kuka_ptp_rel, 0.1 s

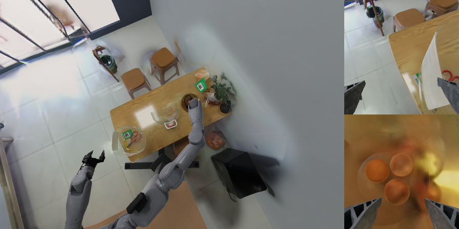R joints 102 9 -135 -43 76 44 18, 232 -755 76, 10 -26 -96, -44 -88 19, 46. L joints -11 -32 10 -109 -101 44 10, 496 88 335, 51 -45 -73, -68 -73 -3, 81. Camera 157 -367 1402, 12 -13 -98, -73 -68 0

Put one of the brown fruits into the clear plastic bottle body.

R: PTP_REL {A1 2.01, A2 2.17, A3 -0.64, A4 3.09, A5 -2.87, A6 -0.53, A7 1.59}
R: GRIP(46.3)
L: GRIP(82.2)
